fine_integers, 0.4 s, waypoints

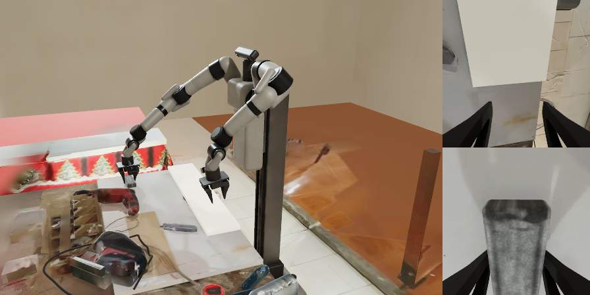R 572 -203 19, 0 -1 -100, 100 7 0, 47. L 302 337 134, -18 0 -98, -98 0 18, 47. Base. Camera 761 1613 836, -33 -88 -34, -94 35 0
57199,-20260,1878,21352,22978,-66,4672,30232,33705,13374,21234,-21316,-1864,4742,0,0,0

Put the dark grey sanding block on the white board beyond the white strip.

57187,-19884,1685,21302,23075,12,4016,30225,33717,13376,21254,-21289,-1859,4716,0,0,0
